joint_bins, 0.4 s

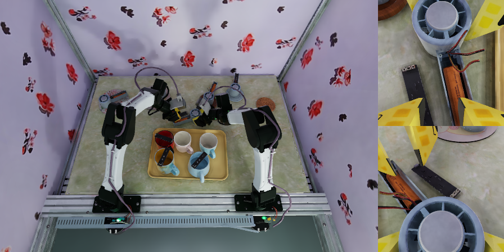R joints 18 123 68 10 -40 -31, 440 -52 41, 32 77 -54, 92 -40 -2, 59. L joints -19 131 99 -40 37 59, 437 45 50, 4 -65 -76, -100 -8 2, 31. Camera -168 2 960, 51 -1 -86, -1 -100 1

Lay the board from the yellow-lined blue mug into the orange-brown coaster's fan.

128 128 128 128 128 128 50 128 128 130 126 126 128 0
